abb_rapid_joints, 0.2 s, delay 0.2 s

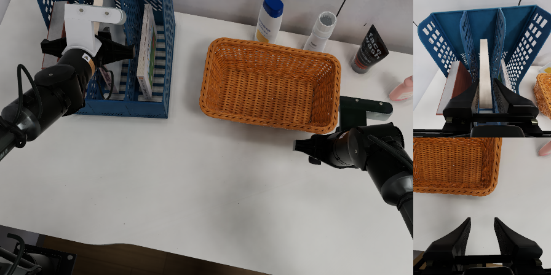R joints 16 98 -61 -1 44 12, 336 -204 128, 21 8 -97, 9 -99 -6, 46. L joints -14 95 -57 73 17 -83, 457 275 217, 80 12 -59, 14 -99 -2, 26. Camera 64 -18 937, 30 6 -95, 20 -98 0
T_ROB_R: MoveAbsJ [16.2,97.7,-60.8,-1.4,44.3,12.1], vmax, fine, tool0;
T_ROB_R: g_MoveTo 46.1;
T_ROB_L: MoveAbsJ [-14.0,94.8,-57.3,72.8,17.5,-83.2], vmax, fine, tool0;
T_ROB_L: g_MoveTo 25.5;

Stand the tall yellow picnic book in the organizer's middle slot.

T_ROB_R: g_MoveTo 46.0;
T_ROB_L: MoveAbsJ [-13.5,94.6,-56.6,70.1,17.3,-81.4], vmax, fine, tool0;
T_ROB_L: g_MoveTo 38.2;
